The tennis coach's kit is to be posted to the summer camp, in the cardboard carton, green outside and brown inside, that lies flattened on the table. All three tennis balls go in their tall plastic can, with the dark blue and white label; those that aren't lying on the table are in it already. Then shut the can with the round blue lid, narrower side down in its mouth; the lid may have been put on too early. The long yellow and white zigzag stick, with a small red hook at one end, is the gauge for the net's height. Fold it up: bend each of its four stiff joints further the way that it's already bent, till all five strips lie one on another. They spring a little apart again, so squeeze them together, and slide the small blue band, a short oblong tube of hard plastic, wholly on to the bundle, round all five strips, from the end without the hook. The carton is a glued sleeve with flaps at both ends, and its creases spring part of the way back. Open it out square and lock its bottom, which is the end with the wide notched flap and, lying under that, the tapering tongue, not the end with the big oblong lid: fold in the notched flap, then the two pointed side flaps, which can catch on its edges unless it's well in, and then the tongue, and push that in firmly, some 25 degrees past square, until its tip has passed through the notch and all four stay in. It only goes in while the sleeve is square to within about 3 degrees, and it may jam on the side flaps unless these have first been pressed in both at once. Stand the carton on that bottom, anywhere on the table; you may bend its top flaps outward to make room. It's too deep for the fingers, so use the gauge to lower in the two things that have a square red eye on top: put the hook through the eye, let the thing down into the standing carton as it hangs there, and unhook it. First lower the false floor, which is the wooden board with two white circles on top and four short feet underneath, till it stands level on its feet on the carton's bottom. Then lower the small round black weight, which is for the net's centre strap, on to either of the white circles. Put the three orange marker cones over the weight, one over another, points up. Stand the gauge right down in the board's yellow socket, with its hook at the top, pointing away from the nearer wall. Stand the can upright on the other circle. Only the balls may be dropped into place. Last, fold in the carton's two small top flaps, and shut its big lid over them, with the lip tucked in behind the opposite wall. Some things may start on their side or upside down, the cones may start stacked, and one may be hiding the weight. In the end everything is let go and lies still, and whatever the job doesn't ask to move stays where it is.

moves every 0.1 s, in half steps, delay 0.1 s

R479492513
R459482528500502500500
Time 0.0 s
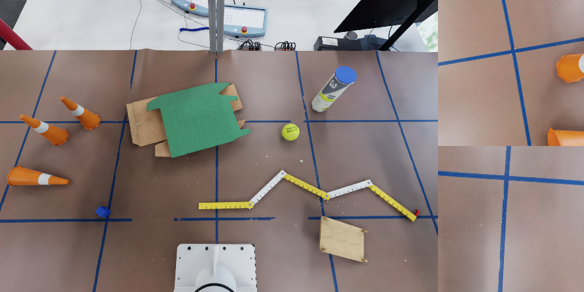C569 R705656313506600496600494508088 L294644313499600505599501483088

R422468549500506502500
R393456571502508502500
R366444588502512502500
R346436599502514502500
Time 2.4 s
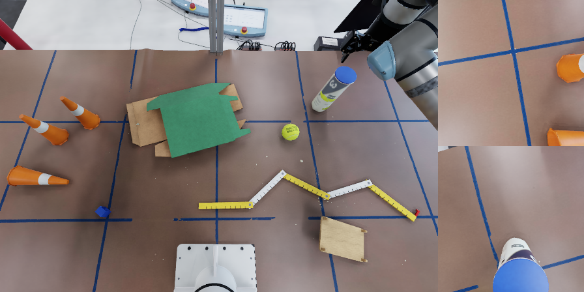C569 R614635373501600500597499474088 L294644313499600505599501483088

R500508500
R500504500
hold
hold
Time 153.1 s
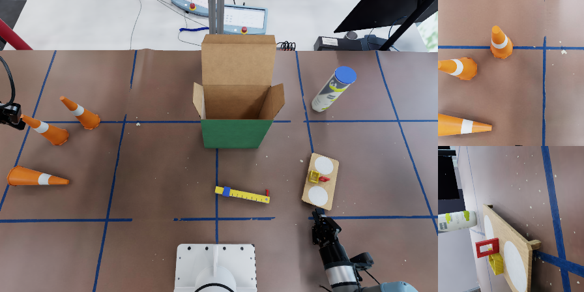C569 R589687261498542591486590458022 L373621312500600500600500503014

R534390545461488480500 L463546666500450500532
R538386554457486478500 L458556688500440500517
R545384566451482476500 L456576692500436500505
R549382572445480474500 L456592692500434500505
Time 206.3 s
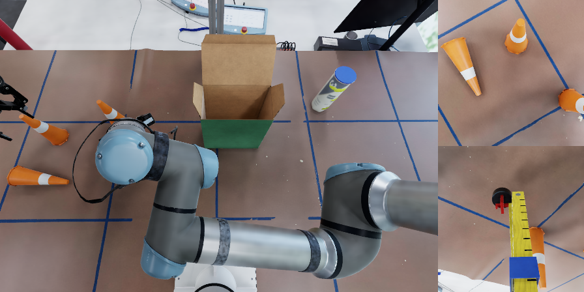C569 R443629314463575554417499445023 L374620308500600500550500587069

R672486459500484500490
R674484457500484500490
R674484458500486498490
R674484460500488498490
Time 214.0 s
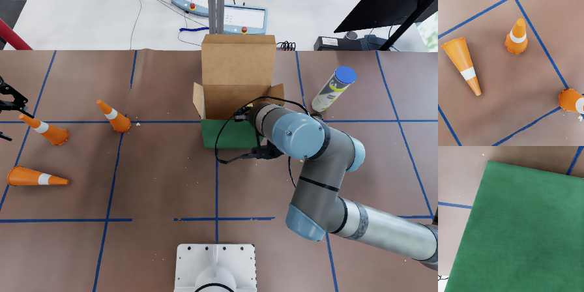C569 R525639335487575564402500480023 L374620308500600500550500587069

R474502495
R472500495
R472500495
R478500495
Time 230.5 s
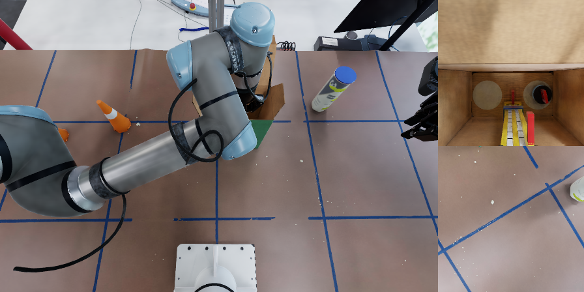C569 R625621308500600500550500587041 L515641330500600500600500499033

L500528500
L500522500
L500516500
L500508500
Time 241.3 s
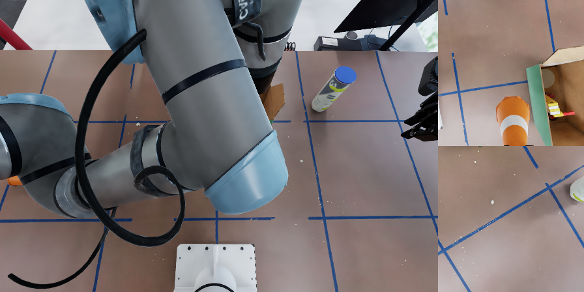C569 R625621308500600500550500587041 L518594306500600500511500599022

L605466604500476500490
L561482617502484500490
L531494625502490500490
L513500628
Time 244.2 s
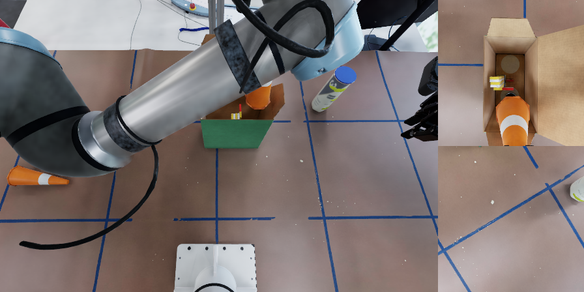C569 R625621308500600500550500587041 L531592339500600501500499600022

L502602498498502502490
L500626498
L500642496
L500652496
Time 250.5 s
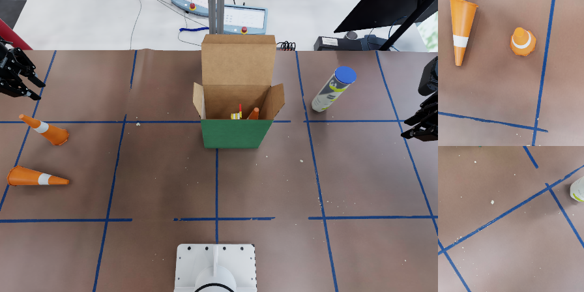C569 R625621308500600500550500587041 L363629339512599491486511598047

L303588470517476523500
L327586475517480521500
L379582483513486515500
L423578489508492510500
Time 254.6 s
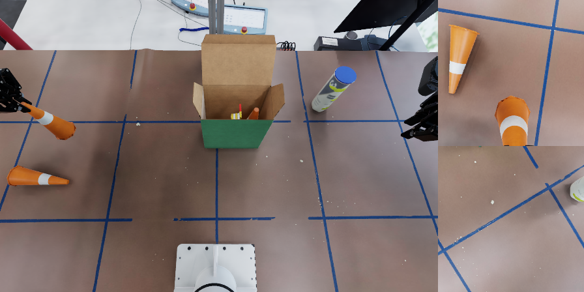C569 R625621308500600500550500587041 L362632330500600500486500599022

L725436460500532500490
L725438460500532500490
L724440458500532500490
L726440458500532500490
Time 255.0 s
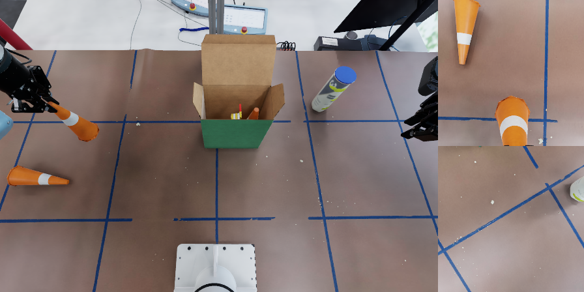C569 R625621308500600500550500587041 L389624326500600500499500600022

L726440458500534500490
L726440458500534500490
L726440458500532500490
L726440458500532500490
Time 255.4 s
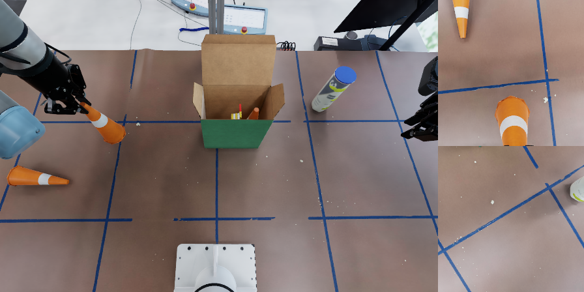C569 R625621308500600500550500587041 L420617321500600500514500599022

L726440458500530500490
L725440460500528500490
L725440460500526500490
L725440460500524500490
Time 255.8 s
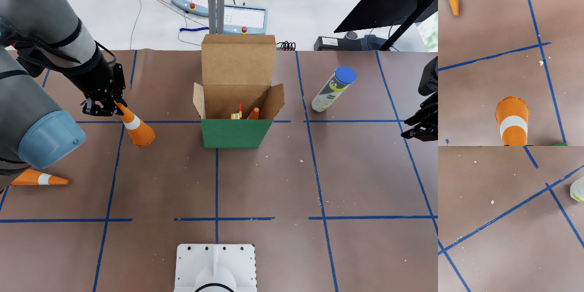C569 R625621308500600500550500587041 L443611317500600500525500597022

L726440458500520500490
L726440458500514500490
L726440458500510500490
L727440460
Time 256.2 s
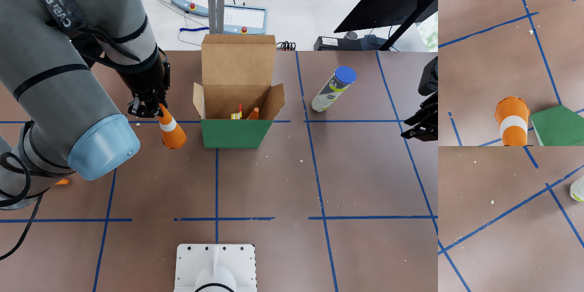C569 R625621308500600500550500587041 L471604312500600500533500594022

L727440460
L727440466
L727440470
L722444494
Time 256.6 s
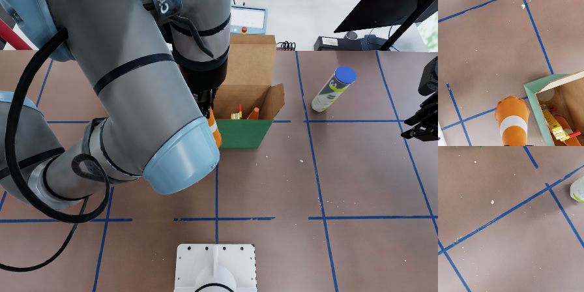C569 R625621308500600500550500587041 L498597308499600500535500594022

L719446517
L672460555
L628474587
L579488609
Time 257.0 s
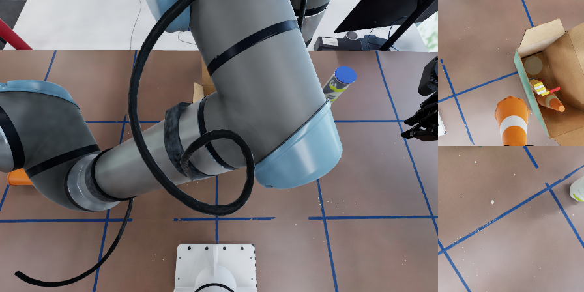C569 R625621308500600500550500587041 L523592310499600500535501594022

L543496622
L522502629
L510504630
L503504622
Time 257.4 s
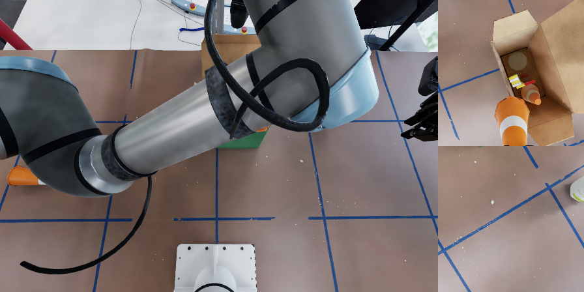C569 R625621308500600500550500587041 L530592326499600500535501594022

L501504612
L502502582
L500500554
L501496530
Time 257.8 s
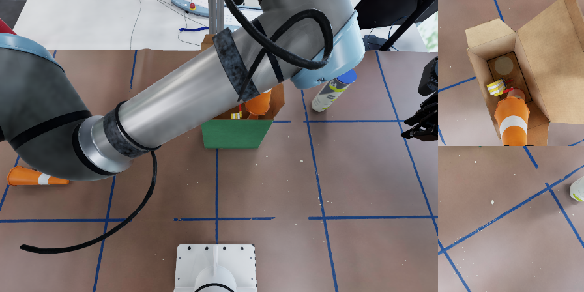C569 R625621308500600500550500587041 L531593338499600500535501594022

L501496516
L500494508
L500494504
L500494502
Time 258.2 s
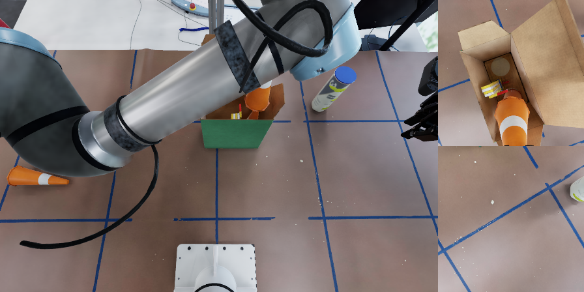C569 R625621308500600500550500587041 L531593339499600500535501594022

L502494502
L502494502
L502494502
L500494502
L500496500
L500496500
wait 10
L500520502
L502540502502500500490
L502576502
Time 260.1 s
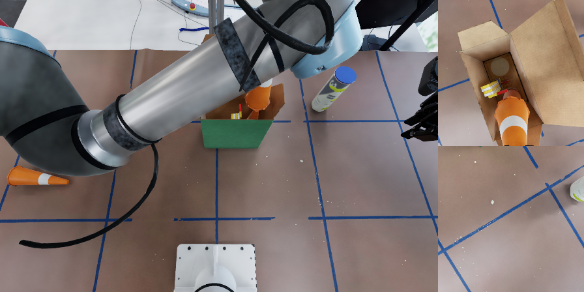C569 R625621308500600500550500587041 L531592340500600500535500594022

L502610498
L502634496
L502650496
L502660496
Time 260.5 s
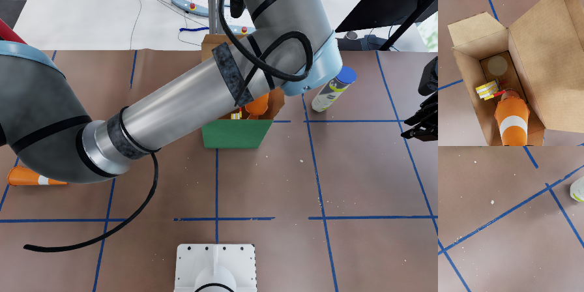C569 R625621308500600500550500587041 L531603340500600501536499593022

L502666496
L502660494
L502652494
L500642494
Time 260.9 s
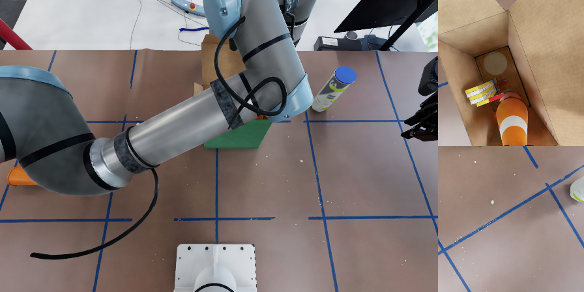C569 R625621308500600500550500587041 L532621340500600501536499593022

L500632494
L498616496
L498600496
L498582496
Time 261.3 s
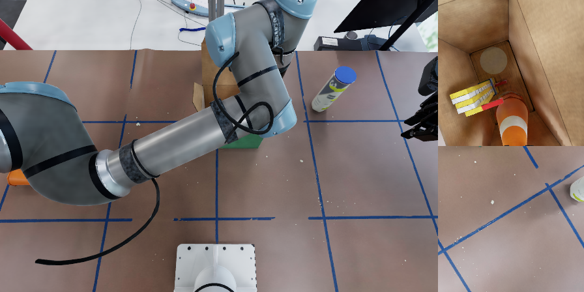C569 R625621308500600500550500587041 L532636339500600501536499593022

L498570496
L498550496
L498536498
L496524498
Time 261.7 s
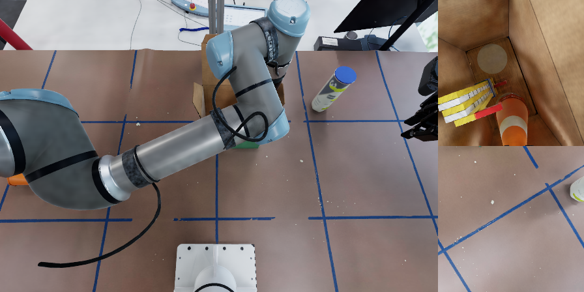C569 R625621308500600500550500587041 L532644339500600501536499593022

L496516498
L496512498500498502514
L496510498500498502510
L498510498500498502510
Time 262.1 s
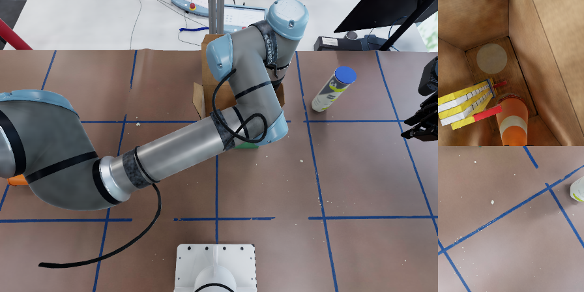C569 R625621308500600500550500587041 L532645339500600501535499594022

L498508496500500502510
L498508496498500500506
L498508496
L498506496
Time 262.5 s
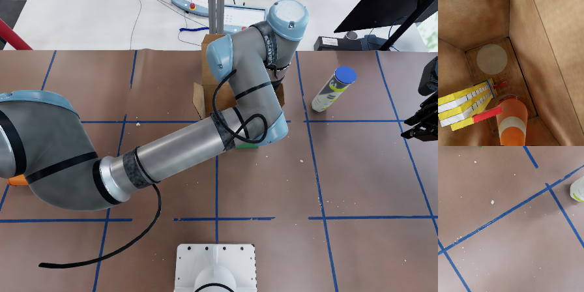C569 R625621308500600500550500587041 L532645339500600501535499594032

L498506498
L498506500
L496506500
L496506500
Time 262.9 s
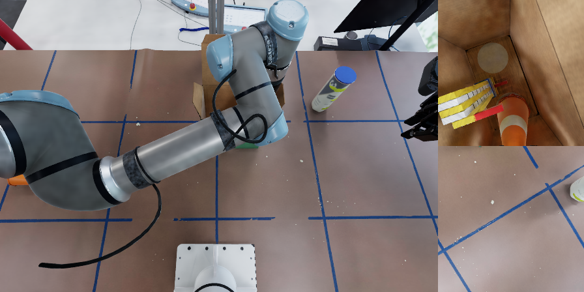C569 R625621308500600500550500587041 L532645339500600501535499594032

L496506500
L496480500
L496454500
L496420500
L498390500
L470366499506486506540
L440350501511474514540
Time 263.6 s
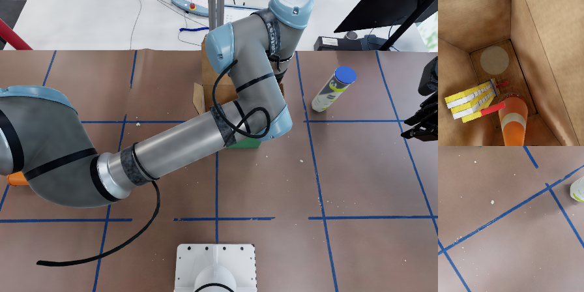C569 R625621308500600500550500587041 L532638339500600500535500594032

L388348495517460519540
L345350489519448525540
L307376478521446529533
L274406470521444531518
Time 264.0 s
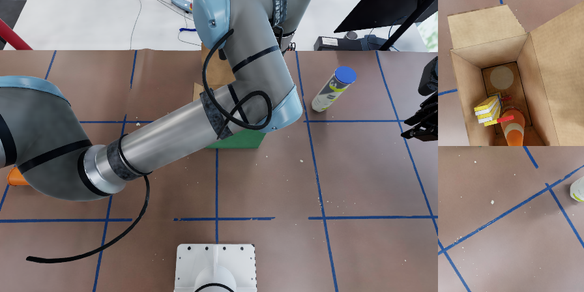C569 R625621308500600500550500587041 L518617338491599506518495598072

L258444460521450533507
L248474455519456533507
L244506451517462531500
L243528447515468531500
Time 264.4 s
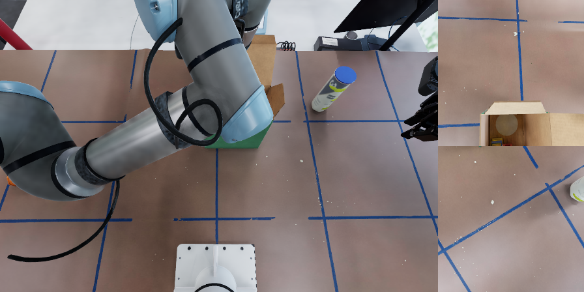C569 R625621308500600500550500587041 L489611334475596511499488599078

L247548445511474530500
L249562441509478530500
L255576438507482530500
L259586434505486530500
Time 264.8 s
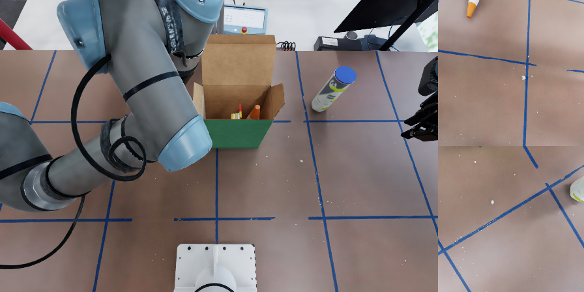C569 R625621308500600500550500587041 L463616328464592513491483598079

L263594432503490530500
L267600430501494530500
L271606428499498528500
L273610426497500528500
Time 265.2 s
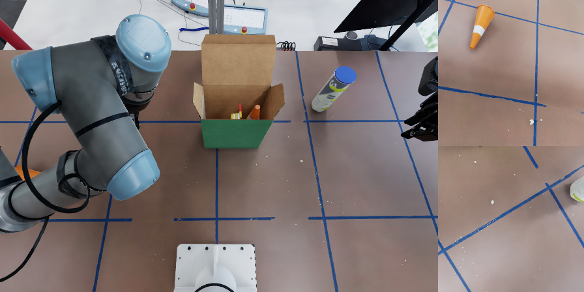C569 R625621308500600500550500587041 L430628319451586512489480597079

L277616423493504528500
L281618423491506528500
L283624423489508526500
L285626423487510527500
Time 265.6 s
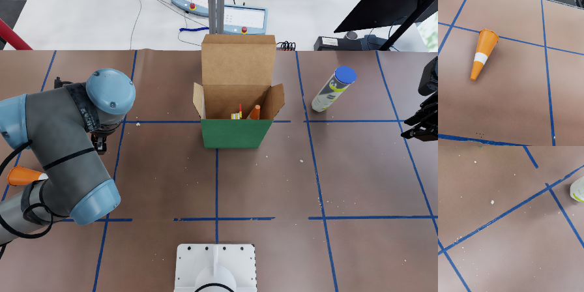C569 R625621308500600500550500587041 L404643311441580510492482598079

L287630423485512525500
L289632423483514525500
L290634421481516523500
L290636421481518523500
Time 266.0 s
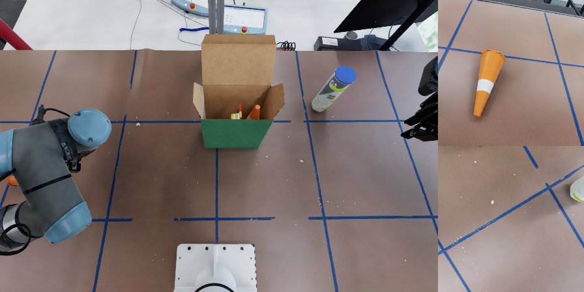C569 R625621308500600500550500587041 L381656303435575509498486599079

L299628425481516521500
L307620428481516519500
L331604441485514515500
L354590450487512513500
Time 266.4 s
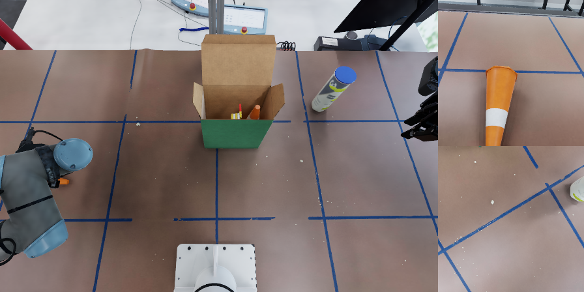C569 R625621308500600500550500587041 L357672294429570508506494600079

L384576467490508508500
L407566480494504504500
L438546491
L460530496
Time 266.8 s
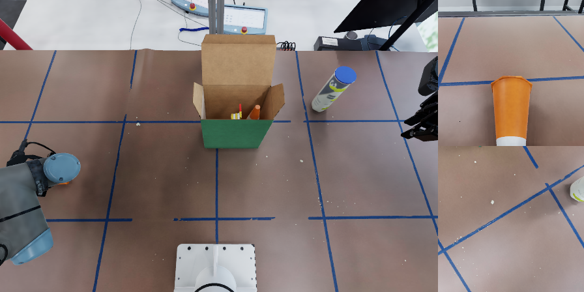C569 R625621308500600500550500587041 L342683290427568508509499600079

L476518497
L486510499
L492504498
L494502498
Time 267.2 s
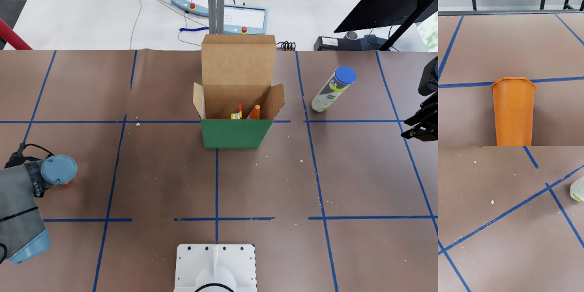C569 R625621308500600500550500587041 L339685289427568508510499600079

L496502498
L496502498
hold
hold
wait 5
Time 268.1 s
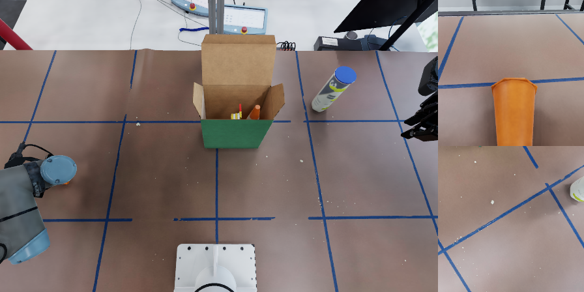C569 R625621308500600500550500587041 L338685289427567507509499600079

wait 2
L486512503
L470526503500502502500
L456538504
L446546506
L450542506
L456538506
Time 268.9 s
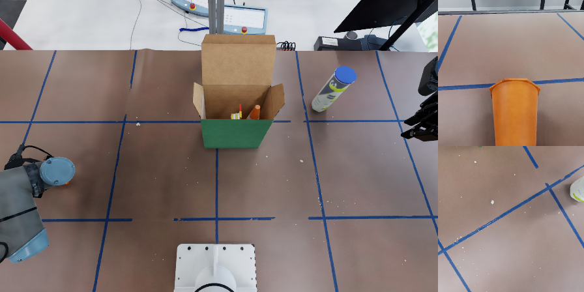C569 R625621308500600500550500587041 L334689290426567508510500599079

L470524505
L480514503
L488508503
L494502502
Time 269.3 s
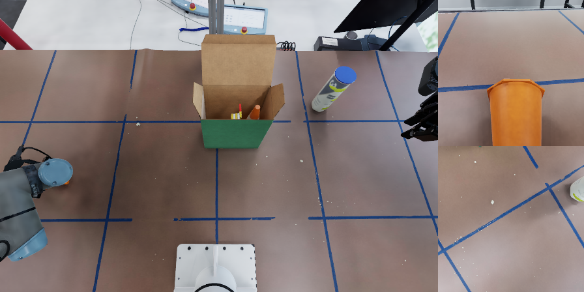C569 R625621308500600500550500587041 L330693290426567508510500599079

L496502502500500500460
L496500502500500500460
L496500502500500500460
hold
